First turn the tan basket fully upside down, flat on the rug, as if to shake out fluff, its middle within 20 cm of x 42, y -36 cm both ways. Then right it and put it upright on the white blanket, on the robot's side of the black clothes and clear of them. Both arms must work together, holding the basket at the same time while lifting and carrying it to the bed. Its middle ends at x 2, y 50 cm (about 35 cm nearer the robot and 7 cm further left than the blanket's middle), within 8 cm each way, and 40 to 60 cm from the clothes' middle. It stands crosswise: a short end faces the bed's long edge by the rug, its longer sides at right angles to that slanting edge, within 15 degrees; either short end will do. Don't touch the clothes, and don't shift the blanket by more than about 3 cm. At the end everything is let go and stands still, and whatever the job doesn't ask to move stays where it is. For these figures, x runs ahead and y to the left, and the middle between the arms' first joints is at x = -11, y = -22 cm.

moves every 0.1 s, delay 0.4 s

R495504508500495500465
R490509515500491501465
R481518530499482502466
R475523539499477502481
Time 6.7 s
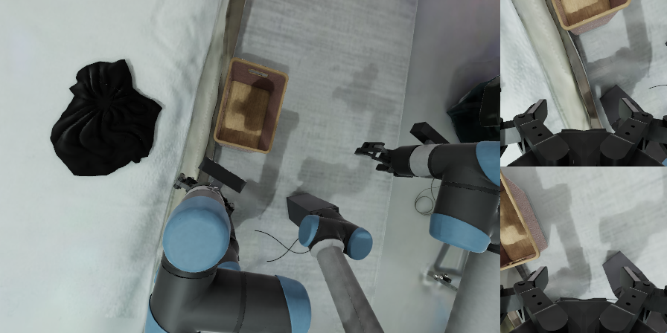C602 R619631242499600498584500446085 L497630224501600498583499445085

R467531552499470503500
R464534557499467503500
R461537560498464503500
R461537560498464503500
R461537560499464503500
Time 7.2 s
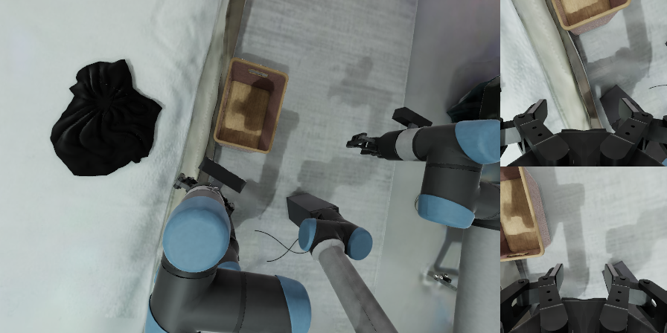C602 R612637253498600498594501467050 L497630224501600498583499445085

R461537561499464504500
R461537561499464503500
R461537560498464503500
R461538560498464503500
R461538560498464503500
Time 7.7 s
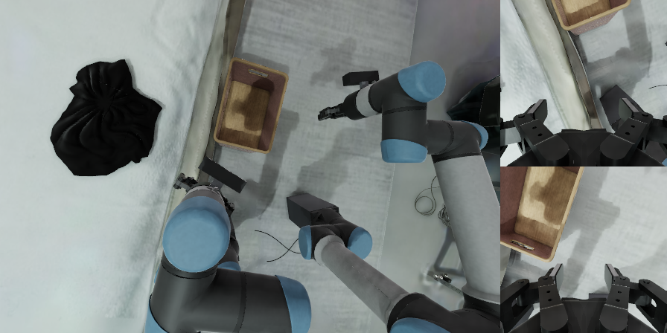C602 R596653280495600494598506520050 L497630224501600498583499445085

R462540559498465503500
R463541558499466503500
R464544556499468503500
R464546556498469503500
R466551552498473502500
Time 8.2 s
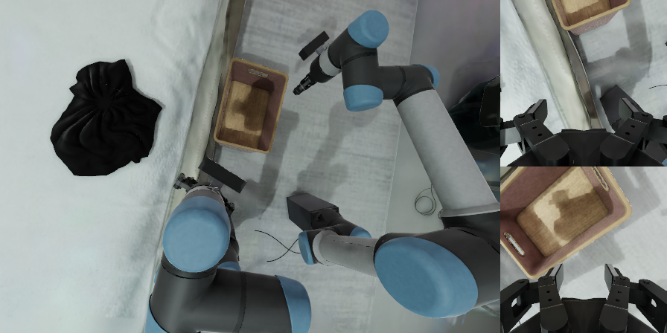C602 R579669308495599490571511569050 L497630224501600498583499445085

R469556549498476502500
R478559535499486501500
R485557525499494501500
R492545512
R494534510
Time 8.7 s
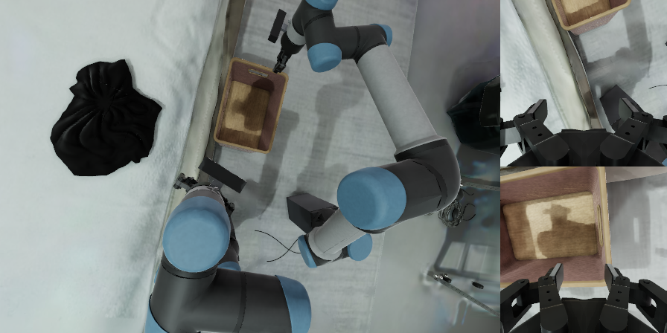C602 R563688334496599487531514594050 L497630224501600498583499445085

R497518503
R498510501
R499503498
R499502498
R500502498
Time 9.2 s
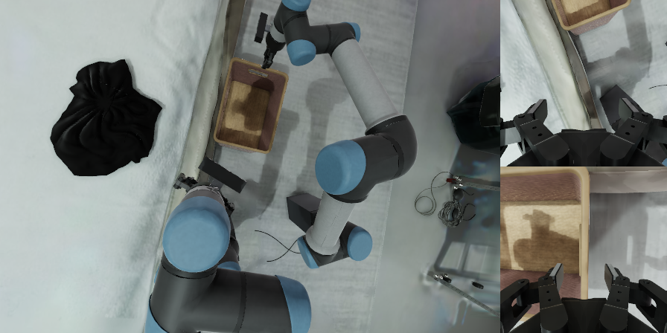C602 R558707344496599486523514596050 L497630224501600498583499445085

R500503498
R500502498
R500502499
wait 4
R498508497
R497517495
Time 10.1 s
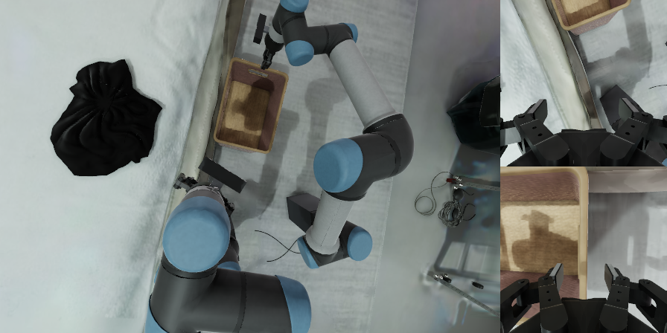C602 R558709344496599486523515596050 L497630224501600498583499445085

R497528494
R498533495
R499530496
R499524496
R499513498500500500460
R499507498500500500460
R500501500500500500460
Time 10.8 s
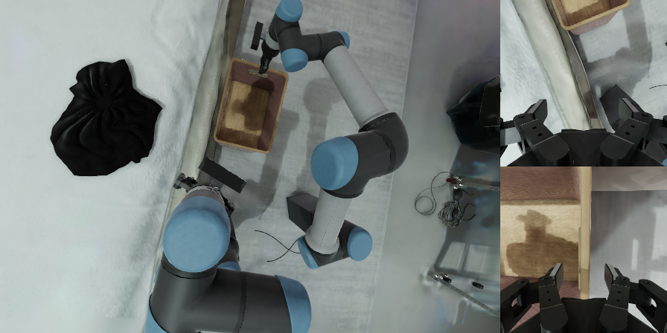C602 R557718343496599486523515596050 L497630224501600498583499445085

R500498500500500500467
R500498501500500500481
R500498501500500500487
R500498502500500500487
R500498502500500500487
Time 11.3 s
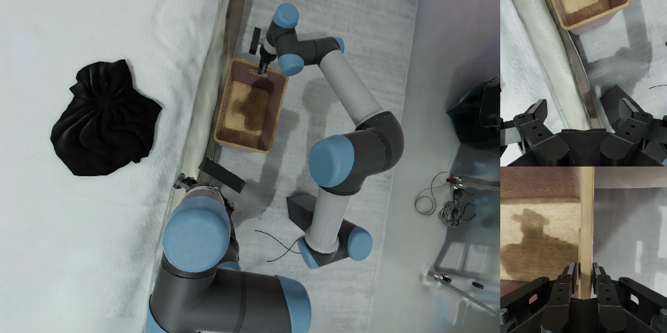C602 R557723342496599485523515596016 L497630224501600498583499445085

R500498502
R500498502
R500498501
R500498501
hold
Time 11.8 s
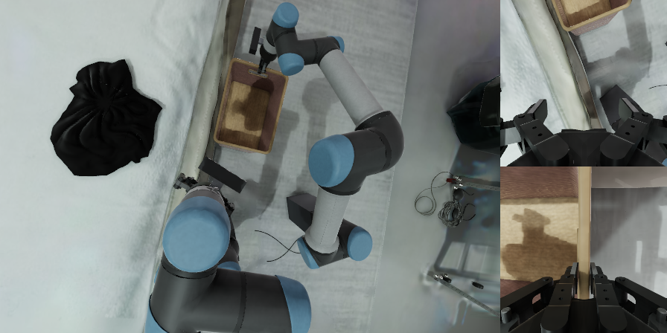C602 R556723341496599485523516596013 L497630224501600498583499445085

hold
R501492496503500499490
R503486491505501499490
R519482482506506498490
R533484477504510499490
R551487471503515499490
R558489468503517499490
R563491464502519499490
R561492463502519499490
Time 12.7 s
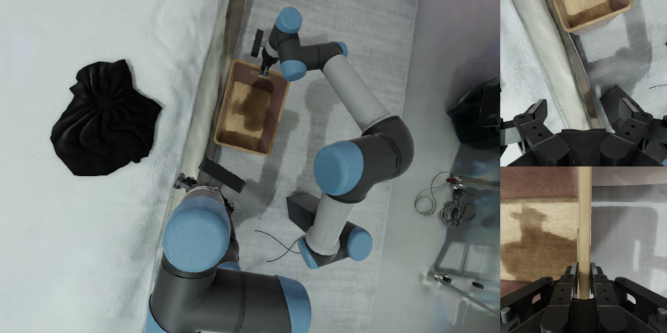C602 R560719338497599490527510596013 L497630224501600498583499445085

R560494460501519500490
R558496458501519499490
R557497455500519500490
R556498453500519500490
R553498450500519500490
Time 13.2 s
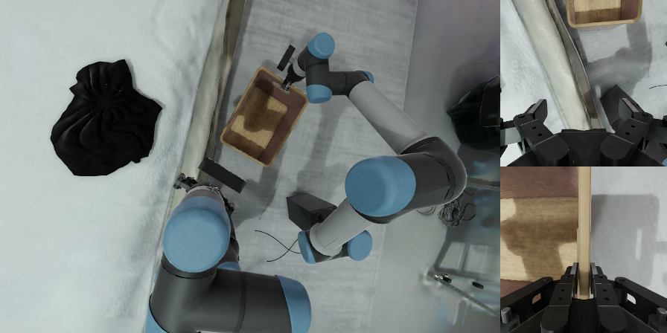C602 R585715322497600494552507585013 L497630224501600498583499445085

R551499449500518500490
R549500447500518500490
R548502446500518501490
R545503444500519501490
R544505443499519501490
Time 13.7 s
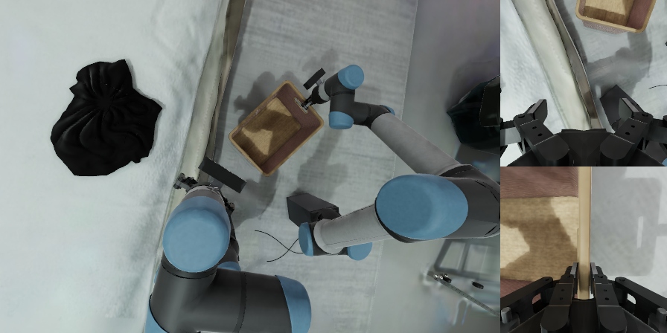C602 R610714302495600495574507567013 L497630224501600498583499445085

R539509453498515503490
R534513464498511504490
R523515483498505505490
R515516494498502504490
R506511500499500503490
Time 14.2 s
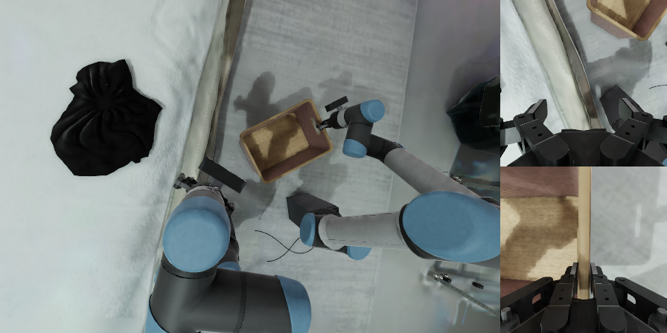C602 R630716277493600496590508543013 L497630224501600498583499445085

R502505499
hold
hold
hold
R500500499499500500519
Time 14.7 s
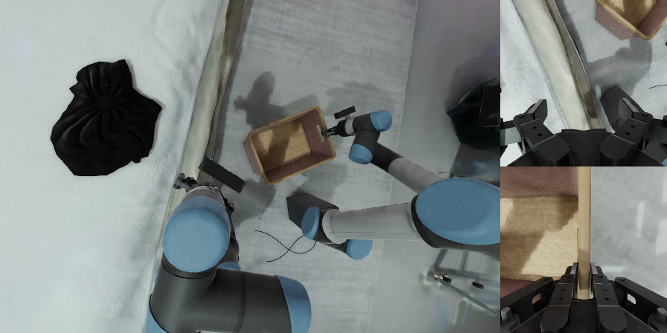C602 R639721272487599495592514536013 L497630224501600498583499445085

R500499499499500500519
R501491500500500500519
R502483501500500500511
R507470503496502502500
R512462504490505503500
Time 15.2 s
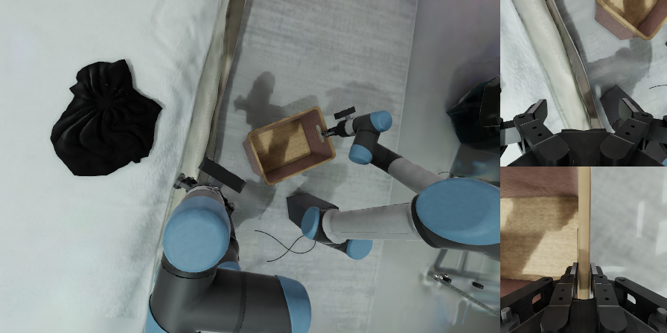C602 R639721271487599495592514536017 L497630224501600498583499445085

R520467507481511506500
R524478509474516508500
R526490510469519510500
R525494509469519510500
R522500507469518511500
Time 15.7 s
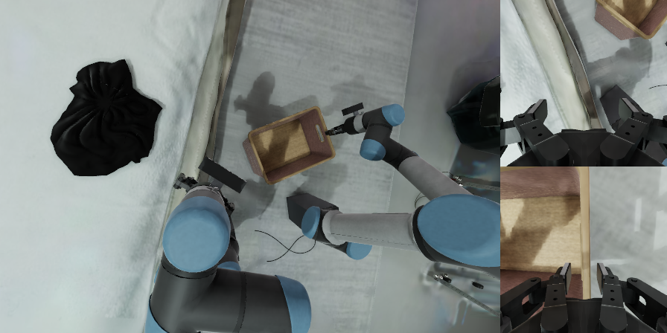C602 R641711272483598487593520531032 L497630224501600498583499445085

R520503506469518511500
R515508505468518511500
R511510504468518510500
R507515503469518510500
R504519502469519511500
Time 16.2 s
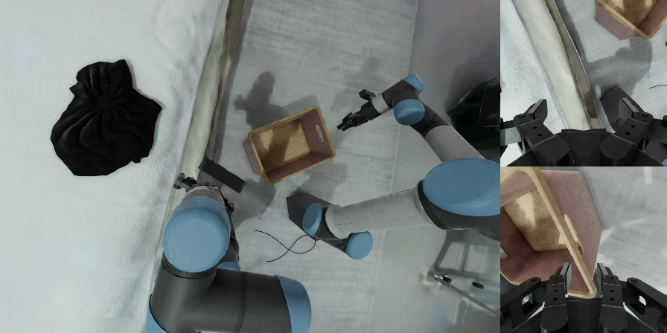C602 R652706276461579453591540491032 L497630224501600498583499445085

R501524500468519511500
R498526499468519511500
R496528499468518510500
R495529499468518511500
R493529498468518511500
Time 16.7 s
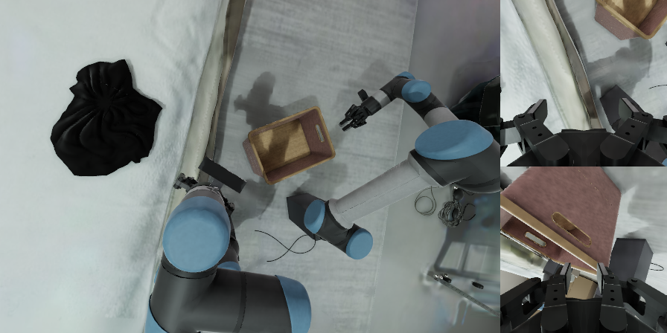C602 R656712277434543438576539447032 L497630224501600498583499445085

R491529497468518511500
R486524495473516509500
R482520494477513508500
R478509492487507504500
R478503491494503502500
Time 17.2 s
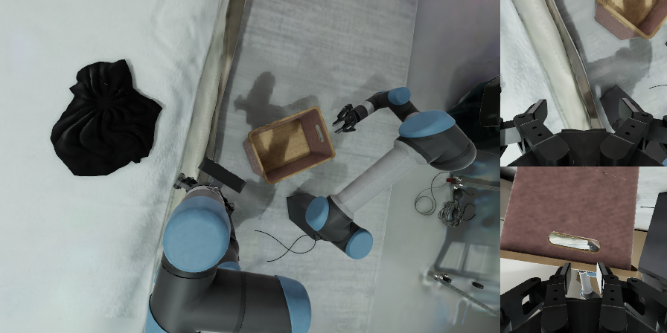C602 R654723277414501449551515415032 L497630224501600498583499445085

R485498493
R494499497
hold
hold
hold
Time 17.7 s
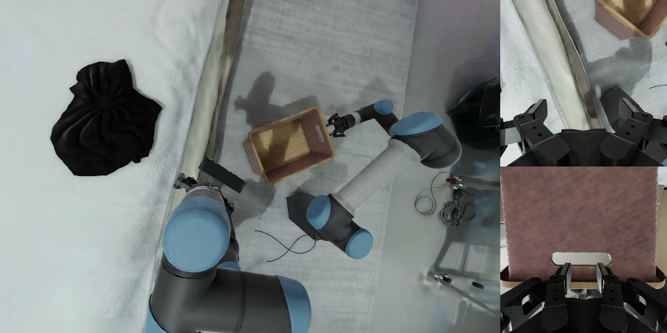C602 R646729274408483464537497407032 L497630224501600498583499445085

R495500501
R491500501
R487499499
R486498496
R488498495
R491498496
R493500498
R494501498
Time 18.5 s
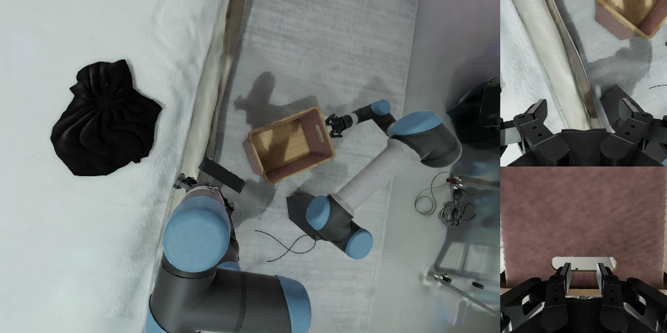C602 R642729274408483464537497407032 L497630224501600498583499445085

R493500498
R492499497
R487496496
R483494494
R480493493
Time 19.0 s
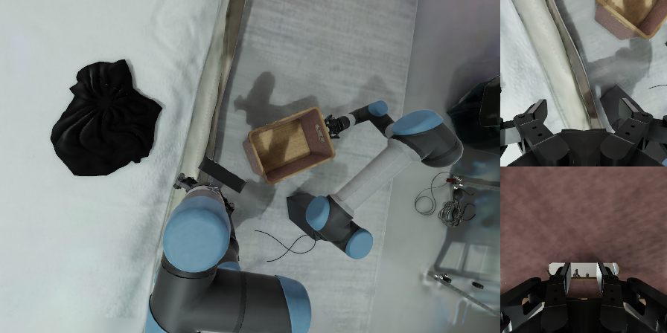C602 R639729272408483464537497407032 L497630224501600498583499445085

R480494492
R485497494
R490498496
R496499499
R498498500
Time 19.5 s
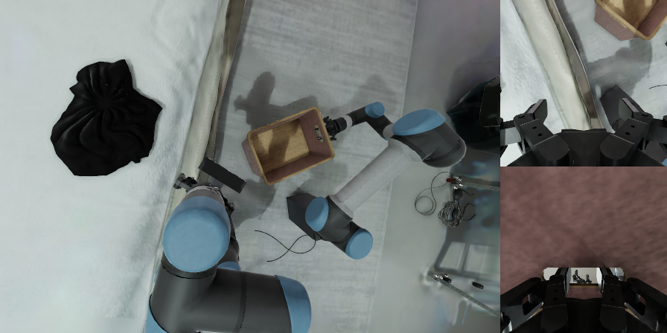C602 R632727270408483464537497407032 L497630224501600498583499445085

hold
hold
hold
hold
hold
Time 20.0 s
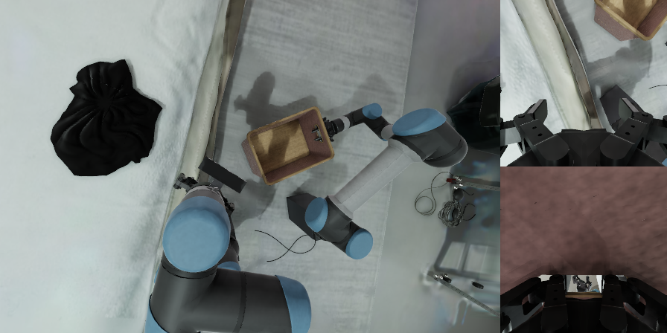C602 R629727268408483464537497407032 L497630224501600498583499445085

R495493499498501498500
R490486497497502495500
R483476499490506491500
R479472501484510488500
R477473509475515487500
R479477513472518488500
R486487521468519491500
R491494524467519493500
R499507527466518496500
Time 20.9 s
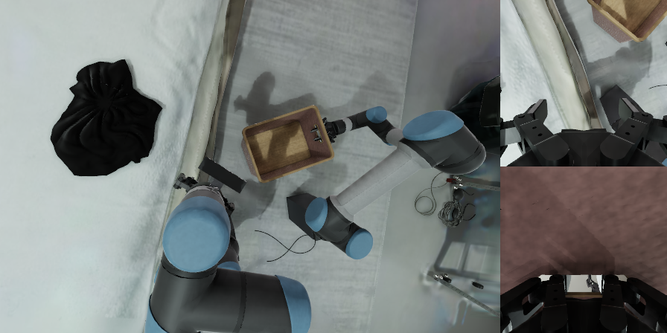C602 R622718268404489474528480406032 L497630224501600498583499445085

R504513527466518497500
R511523527466517499500
R513528527465517500500
R517537524465516503500
R519542520465516504500
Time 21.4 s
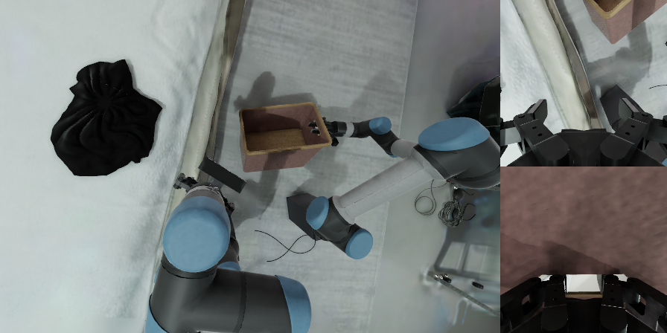C602 R617715278400496506498435424032 L497630224501600498583499445085

R519544515465516506500
R517541513464515506500
R511525514464514508500
R505510515464514509500
R503502518465513511500
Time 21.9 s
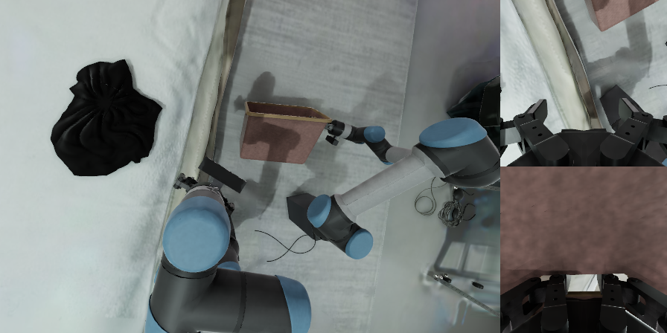C602 R624728289405504531486406469032 L497630224501600498583499445085

R505504519464513511500
R508510521465511512500
R508513520464511513500
R510520520465511514500
R511524518465510515500
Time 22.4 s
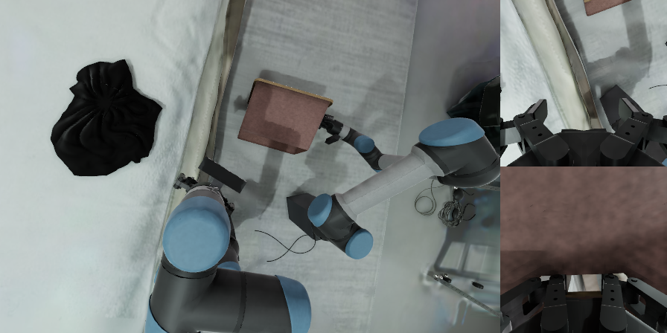C602 R629736297412514546498403525032 L497630224501600498583499445085

R512531517465509515500
R512534516465508516500
R512541514465507517500
R512545512466507518500
R509547509470505517500
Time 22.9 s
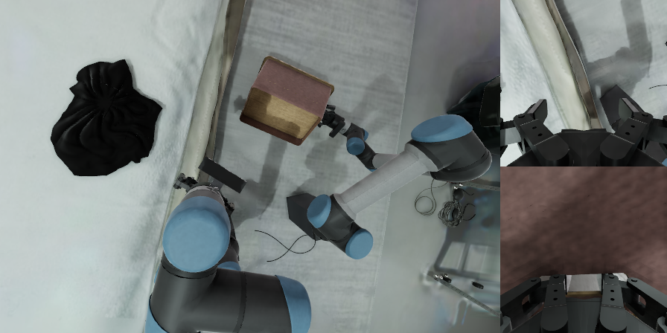C602 R634743306416522550523431569032 L497630224501600498583499445085

R507545506474504516500
R503536502482502513500
R502529501486501510500
R500519499494500506500
R500514499497500504500
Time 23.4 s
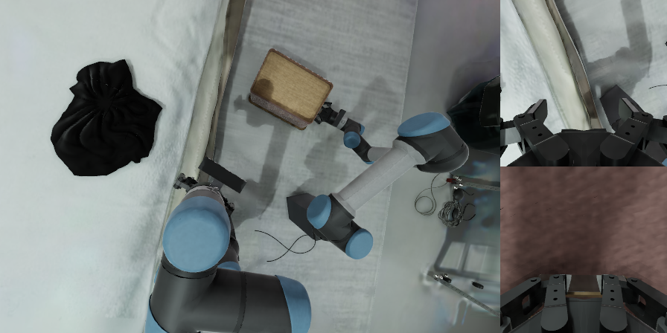C602 R639760312415525547543481588032 L497630224501600498583499445085

R501508497499500499500
R505505496497500496500
R512502492495501492500
R519498490495501490500
R526494487496501492500
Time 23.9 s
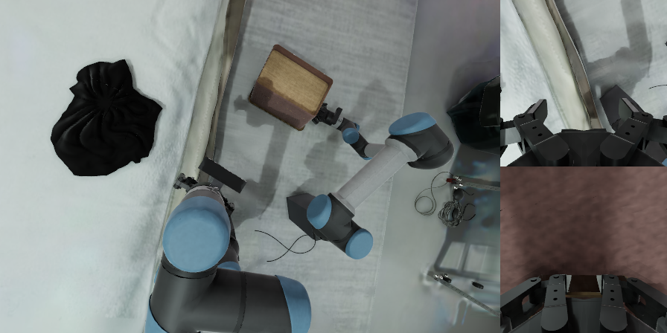C602 R640769313413521544545499589032 L497630224501600498583499445085

R529492486497500495500
R529493486500500501500
R527495487502500504500
R521499491504500506500
R515501493503500507500
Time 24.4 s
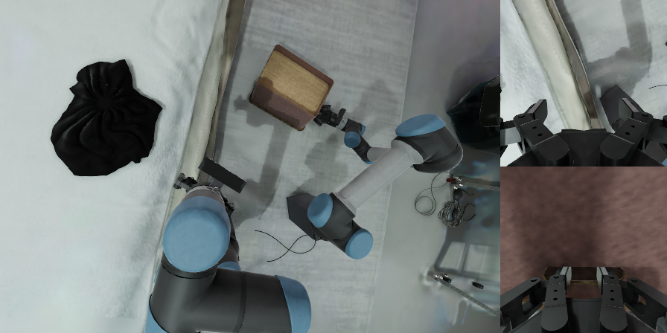C602 R647768309416534543545499589032 L497630224501600498583499445085

R507503496502500504500
R503503498
R500503499
R500503499
R500503499
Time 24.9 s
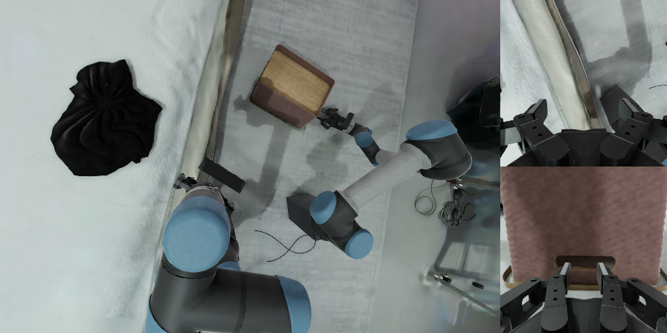C602 R656766305414527544545499589032 L497630224501600498583499445085

R500503499
R500502499
hold
hold
hold
hold
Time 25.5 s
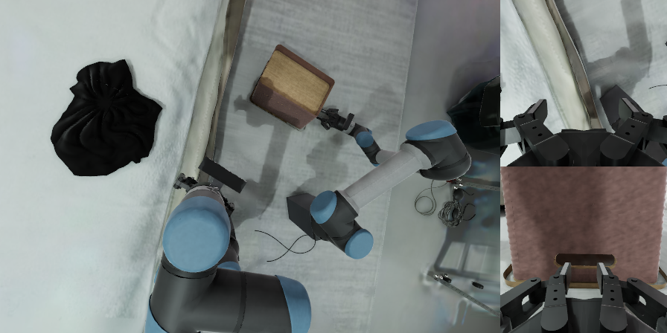C602 R657766304414526544545499589032 L497630224501600498583499445085

hold
R494502504501500504500
R489503508503501508500
R485504510503501507500
R485503509502501503500
R487502507
R489502505
R489502505
R487503505
R483503507
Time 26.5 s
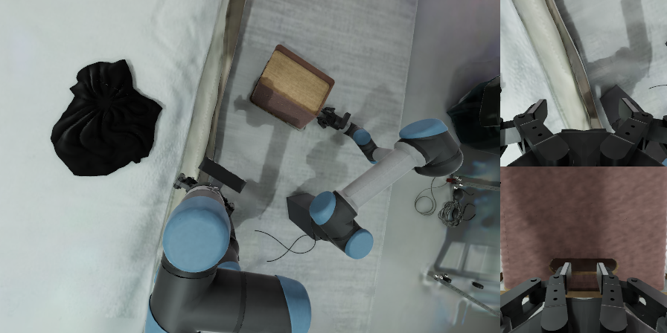C602 R652768307413519545546500589032 L497630224501600498583499445085

R481503508
R480503509
R481503509
R483503507
R484502506
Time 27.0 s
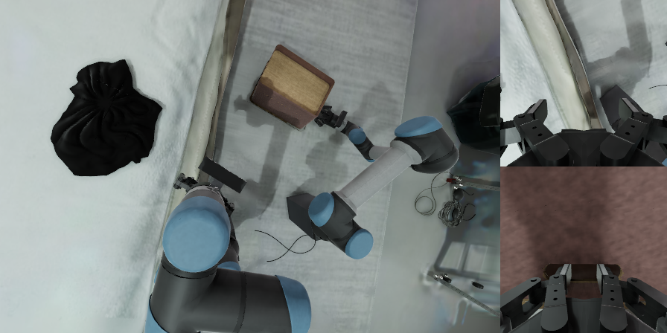C602 R647769310413519545546499589032 L497630224501600498583499445085

R490501503
R494500501
R498500500
R498500500
R498500500
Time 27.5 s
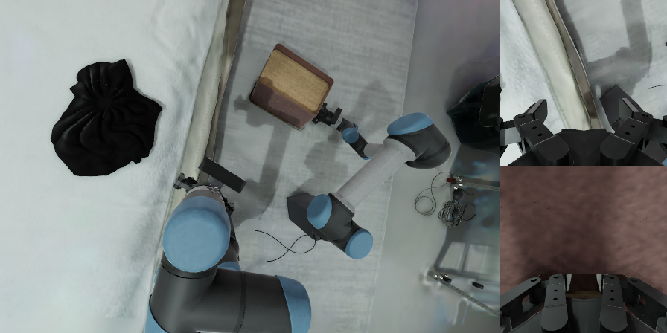C602 R640770314413519545546499589032 L497630224501600498583499445085

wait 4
R498493502501499497500
R498486504503498494500
R495472510510495489500
R494462514517492487500
R491453516526489484500
R489451515530488484500
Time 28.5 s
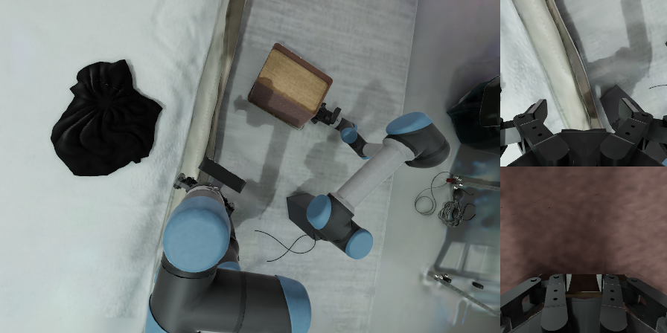C602 R639769314413520545546498589032 L497630224501600498583499445085

R488455511533488485500
R487459507533487487500
R488465501534487489500
R489468498535487490500
R490474493535488491500
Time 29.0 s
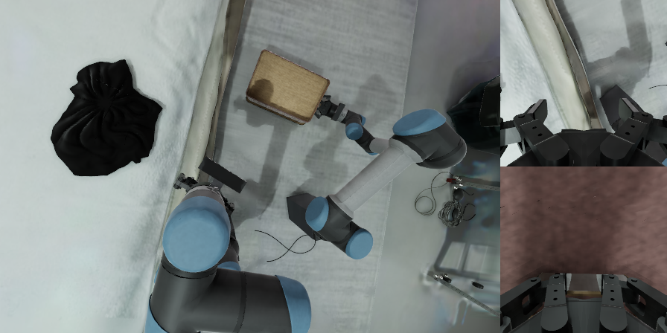C602 R634753319412525540529462588032 L497630224501600498583499445085

R491476491535488492500
R493481487536488493500
R494485485536488494500
R497493483536488495500 L507505500500497500465
R499497482536489496500 L515510499501493500465
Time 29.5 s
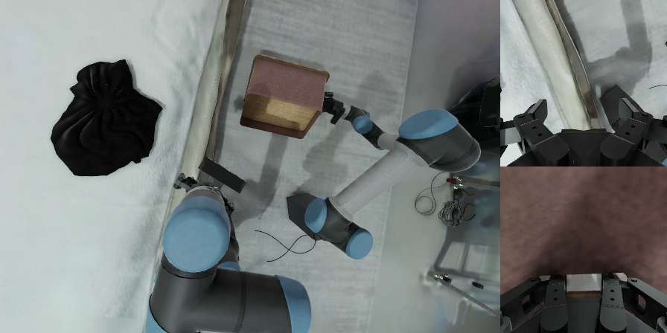C602 R628740318408519534505420559032 L497630224501600498583499445085

R499497481536489497500 L529520498502487500468
R497494480536489498500 L538526498502482500483
R492477477535489498500 L550534498503477499500
R488462473536489499500 L555537497503475499500
R487454466536489500500 L559541496503474499500
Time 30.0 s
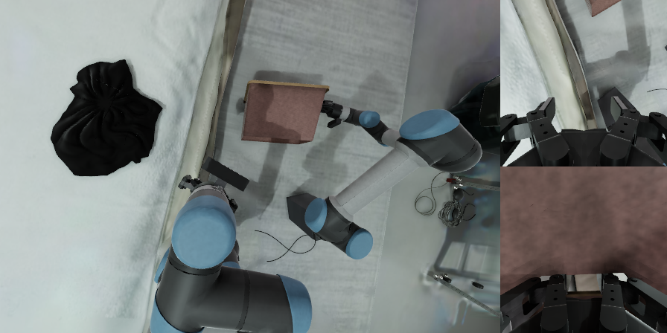C602 R625737310404510525491401507032 L500633224501600499586499450059

R489457463536489501500 L558541496503474500500
R493465457536489502500 L556544497503475500500
R496469454536489503500 L553547497503476500500
R502479449536489504500 L548554497502479499500
R505485448536490505500 L543557497502482500500
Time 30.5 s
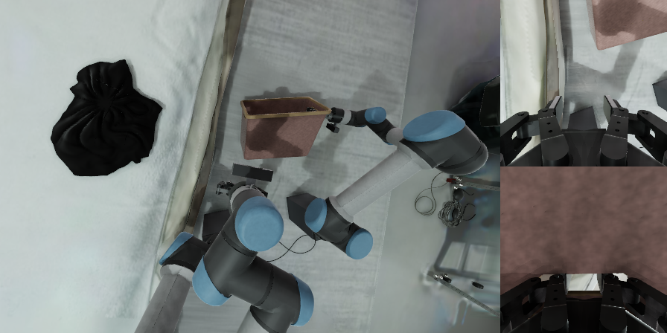C602 R620725297401501511493412452032 L523648222501600504599499483050

R511498447536491506500 L532563497501487500500
R515506448536491508500 L525566498501491500500
R519516455531492509500 L515570498500496500500
R520521462527493509500 L511571498
R517521473519496508500 L507564498
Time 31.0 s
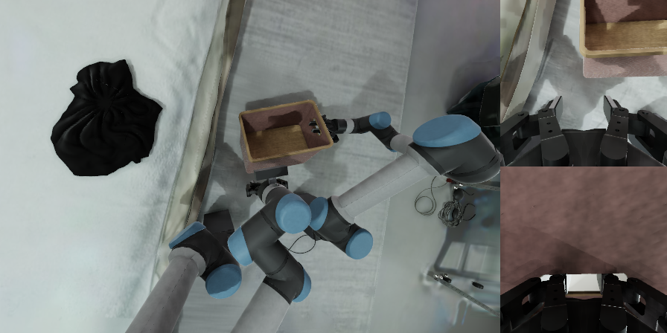C602 R619715275400494493509451413032 L545671221500600508599498517050

R515519480516497507500 L506557498
R510513491508498505500 L504540499
R508510497503499504500 L502530499
R505504501 L501514499
R503502500 L500507499
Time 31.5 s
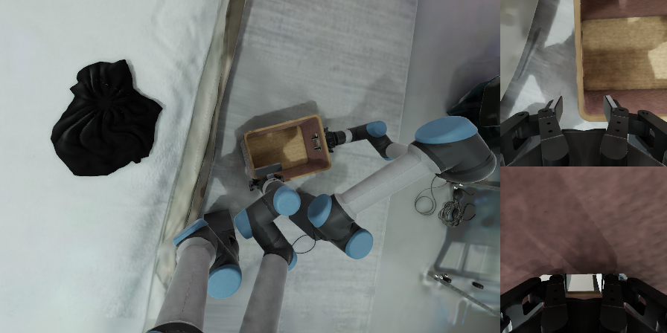C602 R626723257403487479522493403032 L551700221500600508597498523050

hold
hold
R502499500
R502499500
hold
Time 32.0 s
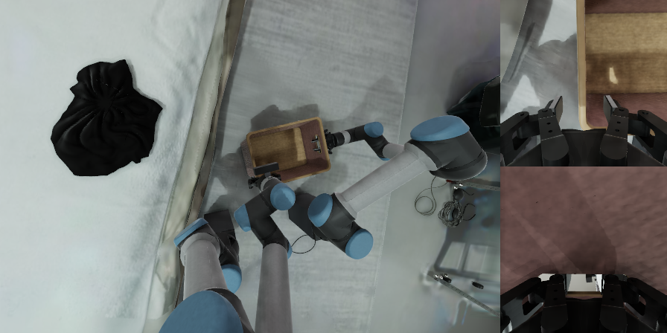C602 R628726256404484477523498403032 L552710220500600508597498523050

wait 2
L499510501500499501500
L499520502
L499531502
L499533502
L498529502
L498523503
L499512502500499500460
L499506501500499500460
L500499501500499500460
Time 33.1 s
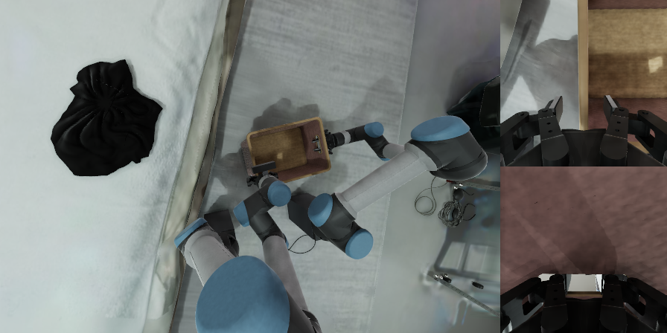C602 R628726256404484477523498403032 L552720221499600508597499523050

L500497500500500500468
L500497500500500500484
L501498501500500500486
R504501501 L501499501500500500486
R507501502 L501499501500500500486
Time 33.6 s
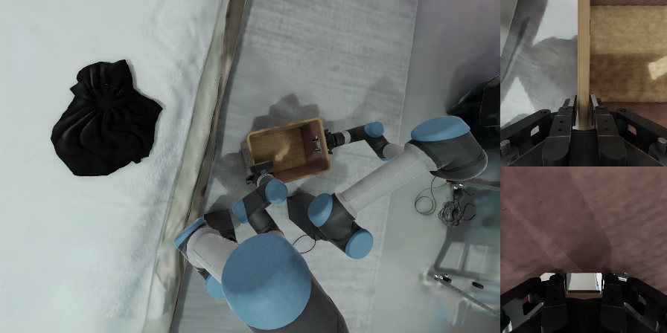C602 R628726256404484477523498403032 L552725221498600508597500524015

R516503504
R520504505
R527506506
R528506506
R533503509502497499500
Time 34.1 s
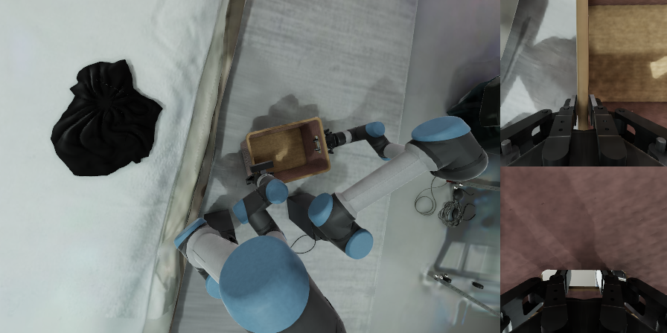C602 R630726256404484477523499403032 L552724221498600508597500524014

R536500512505494498500
R525485516513484495518
R511472518519476493518
R495464519523470490517
R493468519523471490505
